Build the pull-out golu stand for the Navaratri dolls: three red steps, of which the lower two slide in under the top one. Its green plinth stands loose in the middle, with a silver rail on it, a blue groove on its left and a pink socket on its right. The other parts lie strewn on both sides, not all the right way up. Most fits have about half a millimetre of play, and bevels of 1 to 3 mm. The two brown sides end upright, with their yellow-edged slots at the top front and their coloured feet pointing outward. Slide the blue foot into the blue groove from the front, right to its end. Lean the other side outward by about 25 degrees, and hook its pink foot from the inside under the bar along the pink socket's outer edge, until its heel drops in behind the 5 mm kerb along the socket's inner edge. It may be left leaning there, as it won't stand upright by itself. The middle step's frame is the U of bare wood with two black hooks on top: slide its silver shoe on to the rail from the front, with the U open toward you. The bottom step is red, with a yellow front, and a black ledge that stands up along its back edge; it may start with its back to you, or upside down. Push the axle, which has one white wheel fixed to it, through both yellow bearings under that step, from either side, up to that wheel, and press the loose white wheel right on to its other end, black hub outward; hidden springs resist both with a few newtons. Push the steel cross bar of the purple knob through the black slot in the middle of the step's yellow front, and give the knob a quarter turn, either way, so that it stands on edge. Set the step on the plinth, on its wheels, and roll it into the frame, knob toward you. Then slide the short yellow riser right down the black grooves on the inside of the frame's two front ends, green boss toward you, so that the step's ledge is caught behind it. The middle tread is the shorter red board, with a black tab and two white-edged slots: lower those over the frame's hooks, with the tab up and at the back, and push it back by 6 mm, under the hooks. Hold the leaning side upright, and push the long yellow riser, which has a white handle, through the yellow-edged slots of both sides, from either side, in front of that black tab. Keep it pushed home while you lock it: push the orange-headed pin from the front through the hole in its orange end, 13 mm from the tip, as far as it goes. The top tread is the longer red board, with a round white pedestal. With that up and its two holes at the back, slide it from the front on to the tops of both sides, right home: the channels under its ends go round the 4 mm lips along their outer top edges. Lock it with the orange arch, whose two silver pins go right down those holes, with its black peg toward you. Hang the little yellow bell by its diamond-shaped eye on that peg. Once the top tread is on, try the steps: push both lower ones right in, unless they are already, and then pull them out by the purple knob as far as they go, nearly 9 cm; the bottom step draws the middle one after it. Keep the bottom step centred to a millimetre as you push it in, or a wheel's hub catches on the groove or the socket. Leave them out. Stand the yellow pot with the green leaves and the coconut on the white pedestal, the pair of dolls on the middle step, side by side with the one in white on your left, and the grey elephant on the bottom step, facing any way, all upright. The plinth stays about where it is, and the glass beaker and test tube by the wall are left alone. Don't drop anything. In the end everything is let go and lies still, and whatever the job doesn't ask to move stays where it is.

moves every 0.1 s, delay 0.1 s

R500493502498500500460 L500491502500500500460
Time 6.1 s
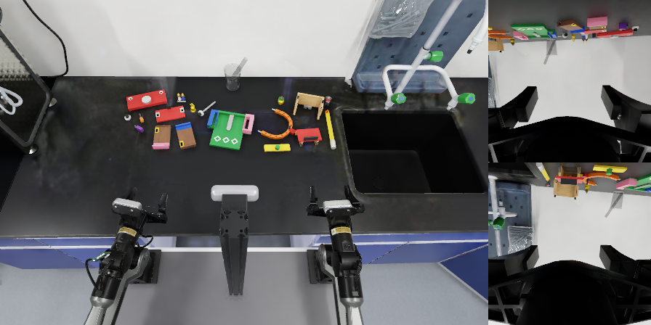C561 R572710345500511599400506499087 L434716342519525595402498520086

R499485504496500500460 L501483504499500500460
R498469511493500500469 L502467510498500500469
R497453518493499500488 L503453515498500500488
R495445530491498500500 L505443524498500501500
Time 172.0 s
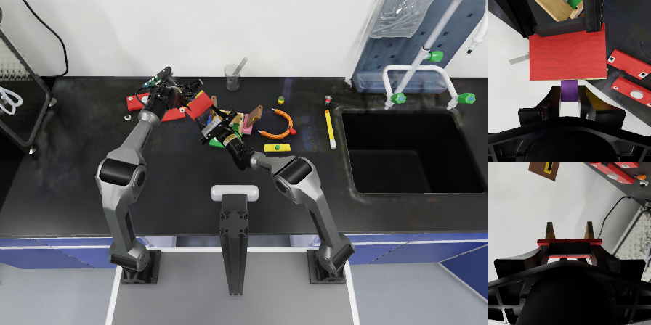C561 R471711418439493579424535445058 L459701429518572567419550469021

R503504505500499500490 L498498501500502499490
R503505503 L499500500500502500490
R503508503495497499490 L499503499501503500490
R504509503494496500490 L499505499502505499490
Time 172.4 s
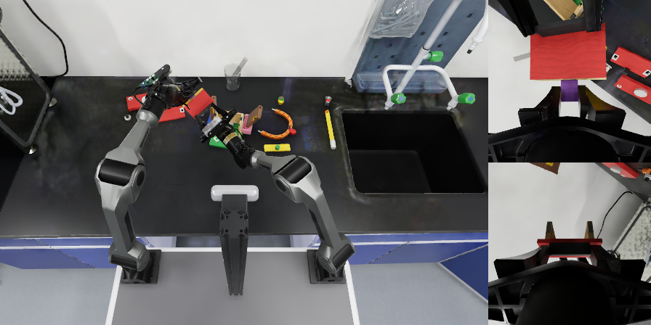C561 R471709419438490578425535444058 L459699430520570569419552471021

R504509503492495500490 L499505499503506499490
R504510503491494499490 L499506499503507499490
R504511503490493500490 L499506499504508499490
R505511504490493500490 L499506499505509499490
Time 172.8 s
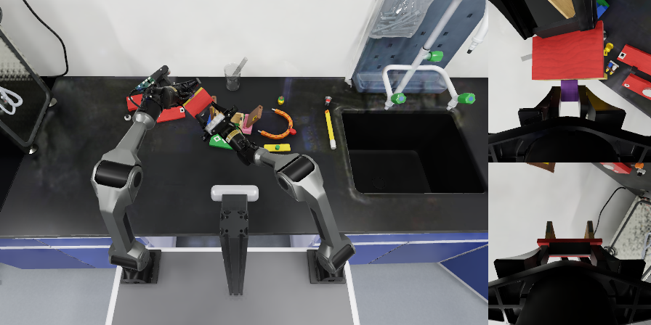C561 R472708419432492573428530437058 L459699430527565571419555480021

R505512504489492500490 L499506499505509499490
R505513504488493500490 L499506499505509499490
R505515505488493500490 L499506498505509499490
R505517505488493500490 L499506498505510499490
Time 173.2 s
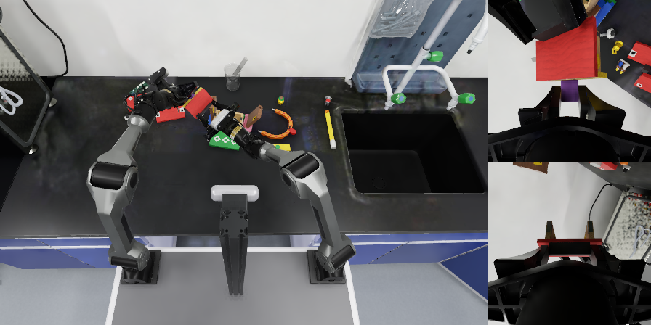C561 R472708419425495566435523428058 L459699430535558573420559491021

R505515505488493501490 L500508497505511499490
R504514504488493502490 L501510496504512499490
R503515504488493502490 L502512497504512499490
R504515505488493503490 L503513497504513499490
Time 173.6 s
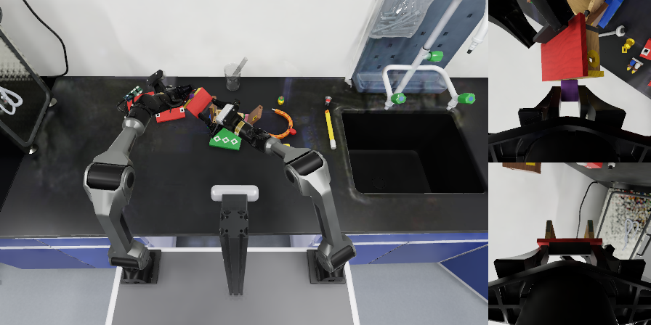C561 R473707420418498557443517419058 L459699430544551574422563502021

R504515505487494503490 L503512497504513500490
R504516505487494503490 L503512497505514500490
R503517505486494503490 L501512497505514500490
R502517505486494503490 L501512497506514500490
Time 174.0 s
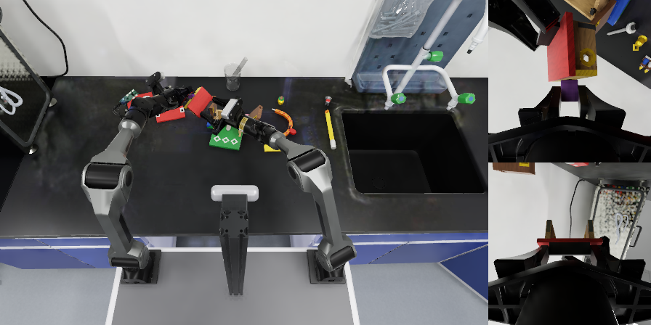C561 R474707420412499548452509413058 L459698429552544573426565513021

R502517505487496503490 L501511498506514500490
R502516505488497503490 L501510498506513501490
R501515505488498503490 L500509498506512501490
R500515505488498503490 L500509498507511502490
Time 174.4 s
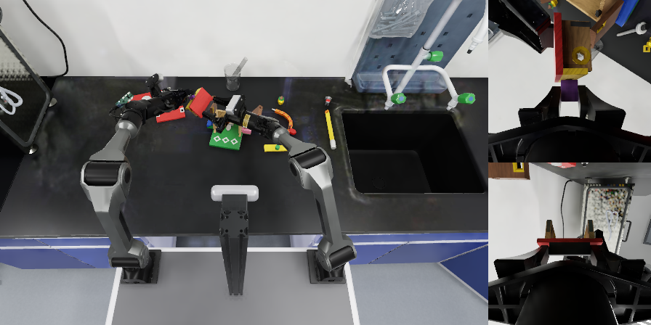C561 R475707421408500540460502408058 L460699429560539570430568522021

R499514505490501503490 L499508499506509503490
R499514505491503503490 L499508499505508504490
R498513504492505502490 L498506500504506504490
R497513504492505502490 L498504500504506505490
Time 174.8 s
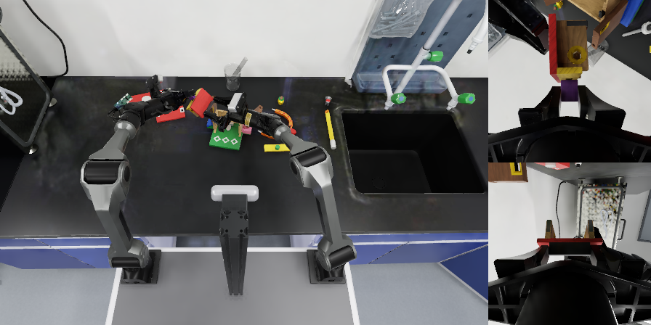C561 R475707421407501537463500407058 L460699429562536569432568526021

R497513504492505502490 L498504500504505505490
R497512504493505502490 L498504500504505505490
R498511504494505502490 L499503500504505505490
R499510504495504501490 L499503500504505504490
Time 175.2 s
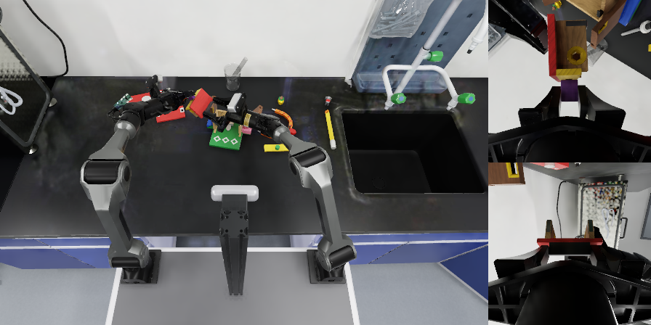C561 R474708421408500539461495408058 L459700429562537570430566526021

R501508504497503500490 L501502499503506503490
R502507504 L501501499503506502490
R503505504 L502500499503505502490
R503503504 L502498498503504502490
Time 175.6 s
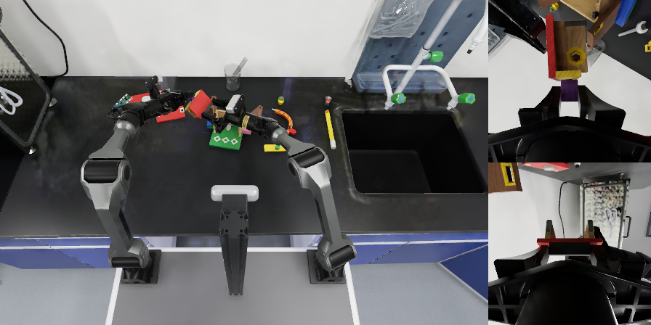C561 R474710420408501540460493409058 L459701429562538568430566528021

R503502503 L503496498503503502490
R504502503 L503497498503503502490
R504502503 L503497499502503501490
R503502503 L502497499
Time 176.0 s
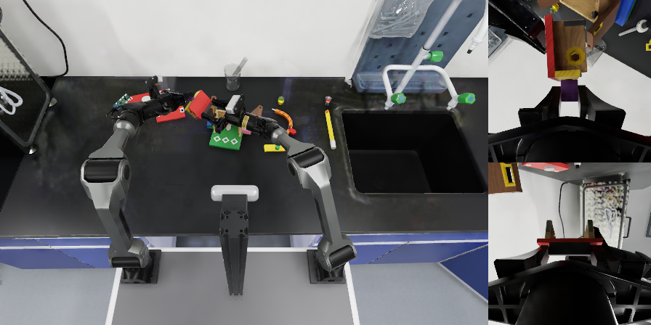C561 R474710420408501540460494409058 L459701429563537568430565530021

R503502503 L502498499
R503502502 L501499499
R503502502 L501499499
R503502502 L501499499
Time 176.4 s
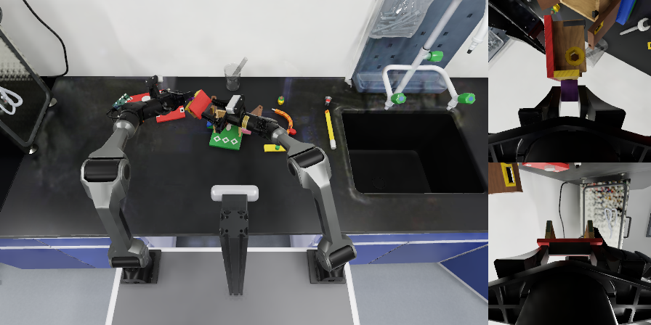C561 R474710420408501540460493409058 L459701429564537567430564531021

R502501502 L501499499
R502501502
R502501502
R502501502
R502501502
R502501502
R502501502
R502501502
R502501502
R501501502
R501501502
R501500502 L500499499500500500520
R501500502 L500499500500500500520
L500499500500499500515
R501504503 L498496501499497497500
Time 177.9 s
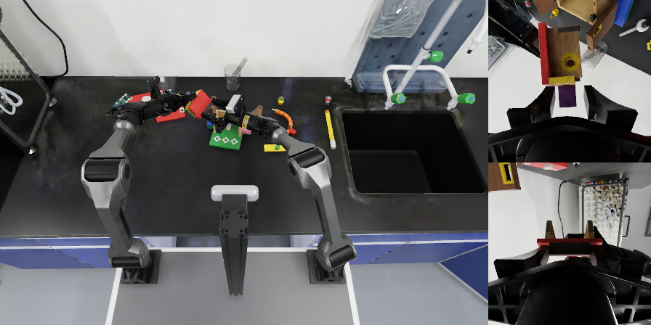C561 R474709420408500540460494408058 L460702429564538566429562534039

R501503503 L499497501499497497500
R501503502 L499497501499498497500
R501503502 L499497501499498497500
R500503502 L496496497
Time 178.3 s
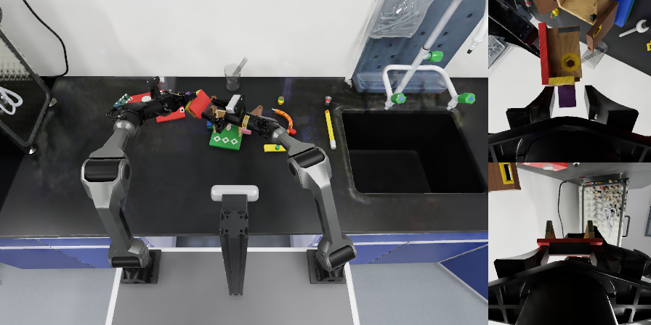C561 R474709420408500540460494408058 L460702429564538566429563533039

R500503502 L493495493
R501503502 L492495491500500500500
R501502502 L488492490
R502503503 L485489490501500500500
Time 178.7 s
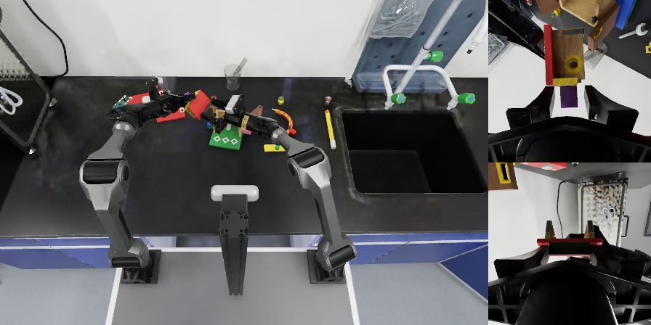C561 R473708419408500539461494408058 L459702426565538566430564531039

R502503503 L485490493
R502505502 L486490499502498500500
R502505502 L487491502502497500500
R502505501 L488493503502497500500
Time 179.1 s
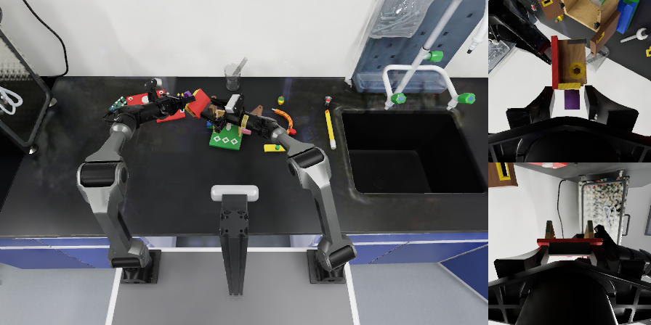C561 R473708420408500540460494408058 L459701424566538565431565533039

R502504501 L488493503502497500500
R502504501 L488493503502497500500
R501504500 L490493503
R501504500 L494495502
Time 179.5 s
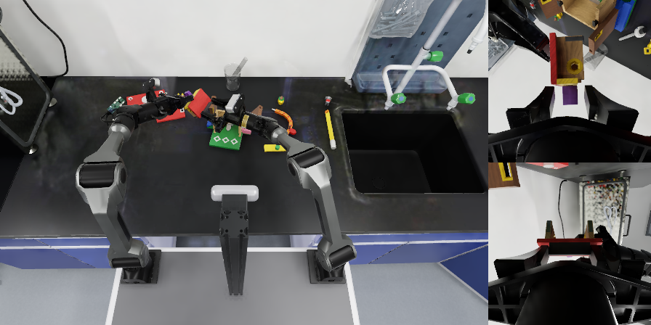C561 R473708420408500540460494409058 L457700424565538566430564532039

R500503499 L497497502
R500503499 L499498502
R500503499 L499498501
R500502499 L499498501
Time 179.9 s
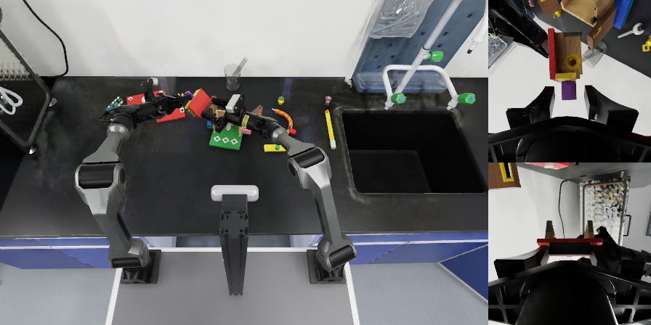C561 R474708420408500540460493409058 L456700424565537566430564532039

hold
hold
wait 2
R509500505498502500490 L500500501
R519500509496505501490
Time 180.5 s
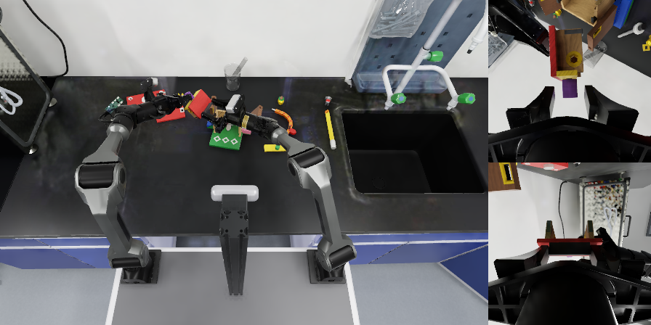C561 R474709420408501540460493409058 L456699424565537566430564532039

R531499515493509503490
R539494518491511504490
R535490516492510505490
R536488515491511507490 L495501497500501502500
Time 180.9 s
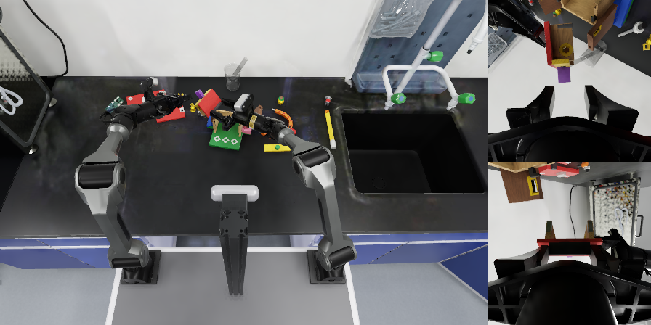C561 R483711424412503548452486413058 L456699424565537567430564532039

R538488514491512508490 L491501494501501503500
R534490513491511508490 L489501492501501504500
R537489513491511509490 L490513501502503509500
R539488513490512510490 L491526510503504513500
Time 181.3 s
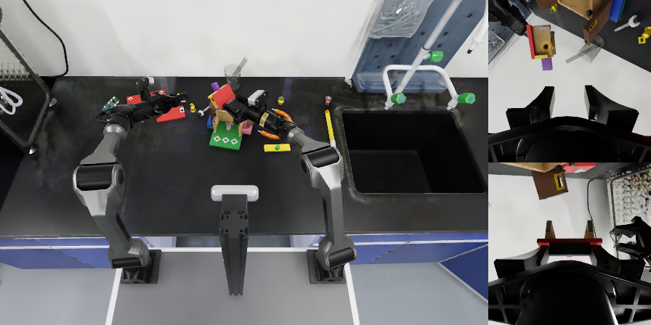C561 R496709430420503560441473424058 L452698424562537569427560533039

R531489509492510509490 L493527512503504513500
R530488508492510509490 L498534517503505514500
R530488507492510510490 L502538522503505516500
R527489506493509509490 L503537521504505515500
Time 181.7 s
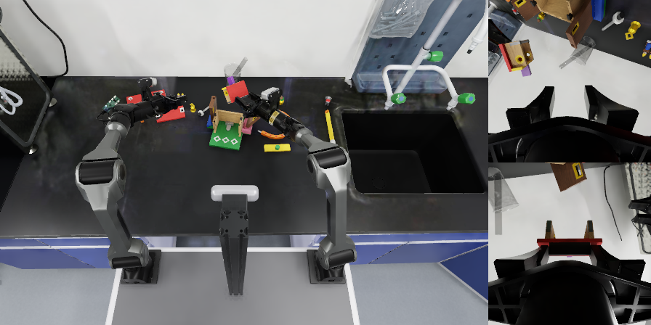C561 R507706433429504570434460436058 L450706430560543568422548540039

R528489507493510510490 L506540521504506516500
R528489506493510511490 L508541521505507516500
R526489504494509510490 L507537519504507515500
R526489504494509511490 L507538518504507516500
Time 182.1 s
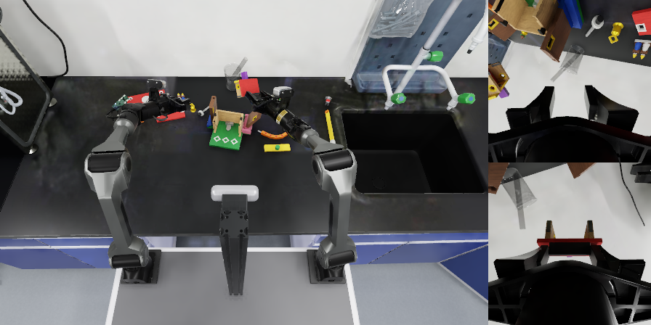C561 R517704435439504579431448449058 L452718437557548566418533547039

R526489503494509511490 L507539518505507517500
R523489503495508511490 L507536517505507516500
R523489502495508511490 L507539515505507516500
R523489501495509512490 L506540514504508515500
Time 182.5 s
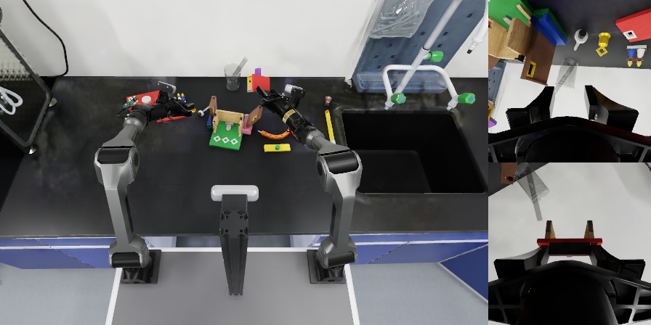C561 R526701437449504586433436463058 L453731443554554565418518554039

R520490500495508511490 L506535512504507514500
R523490500495508512490 L507535511504506513500
R525489500494509514490 L508535512504505512500
R527489499494511516490 L508529511503504510500
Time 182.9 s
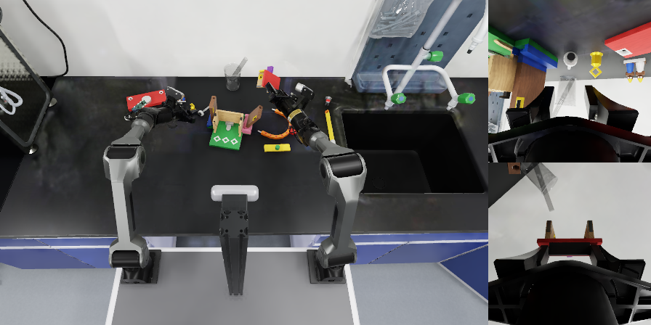C561 R535699437460505591438425477058 L455744447552558563420506560039

R528489498493511517490 L507523508502503507500
R526490497494511518490 L505510504501502504500
R524490497494510518490 L503501502501501503500
R522491496495510518490 L503496501501501503500
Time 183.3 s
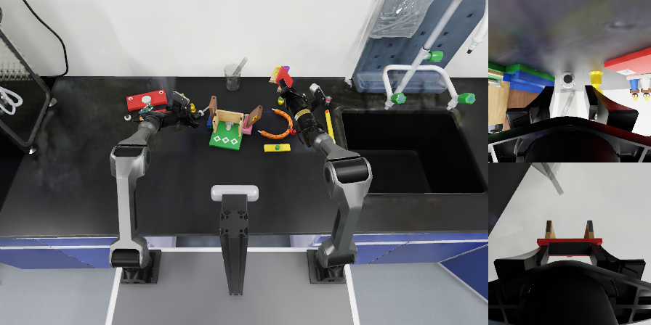C561 R544697437473508596451413493058 L456751448551560562421503561039

R520492495495509517490 L502495500501501503500
R518493494495509517490 L503496500
R517494494495508517490 L502496500
R512494493495507518490 L502496500
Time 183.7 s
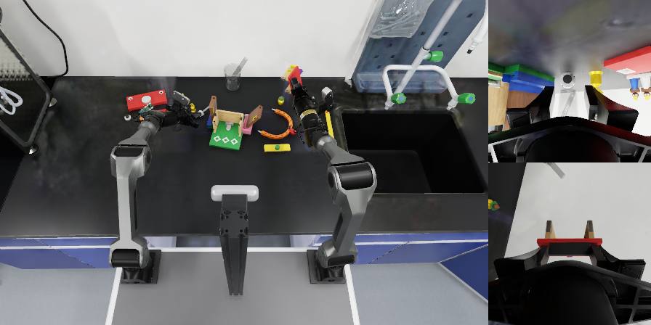C561 R553695435487513598475404509058 L456751449550561562422502562039

R508495492495506518490 L501496500
R506496492495506517490 L500496500
R505497492495506517490 L500495501
R502498492495505517490 L500496500
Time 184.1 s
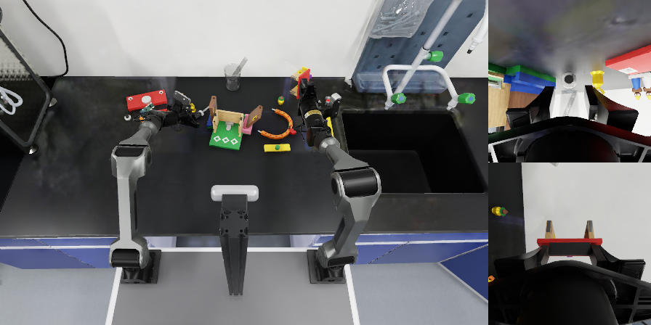C561 R558694432494518598498402518058 L456751449550561562422501562039

R501498491495504517490 L500498500
R498499491495504517490
R497500491495503517490
R494501491494503517490
